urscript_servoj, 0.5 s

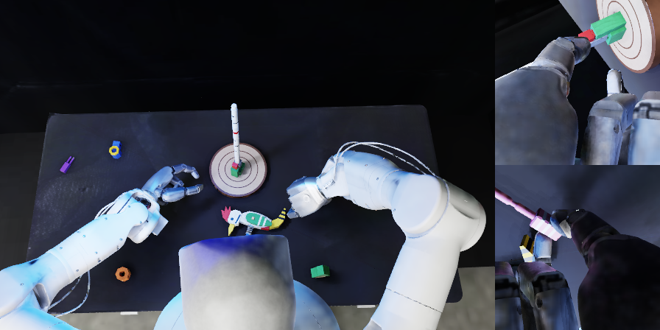R joints 112 -24 -68 83 -134 -47 20, 402 -153 40, 21 4 -98, 20 -98 0, 10, tips -42 -85 197, -41 -102 197, -26 -75 100, -5 -78 94, 13 -85 83. L joints 60 -62 3 99 -46 -17 -9, 457 132 101, 11 -86 -50, 82 36 -44, 31, tips -44 76 196, -44 116 197, -25 76 99, -4 79 94, 15 84 84. Camera 67 -8 1231, 36 0 -93, -1 -100 -1
servoj([1.9627, -0.4171, -1.1902, 1.4490, -2.3304, -0.8230, 0.3567]) # right
rq_move(228) # right
set_thumb([-0.042, -0.085, 0.197]) # right
set_index([-0.041, -0.102, 0.197]) # right
set_middle([-0.026, -0.075, 0.100]) # right
set_ring([-0.005, -0.078, 0.094]) # right
set_little([0.013, -0.085, 0.083]) # right
servoj([1.0437, -1.0737, 0.0574, 1.7356, -0.7970, -0.2886, -0.1656]) # left
rq_move(173) # left
set_thumb([-0.044, 0.076, 0.196]) # left
set_index([-0.044, 0.116, 0.197]) # left
set_middle([-0.025, 0.076, 0.099]) # left
set_ring([-0.004, 0.079, 0.094]) # left
set_little([0.015, 0.084, 0.084]) # left

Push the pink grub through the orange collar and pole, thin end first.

rq_move(255) # right
servoj([1.1646, -1.0341, 0.0721, 1.6710, -0.7572, -0.0930, -0.3576]) # left
rq_move(176) # left
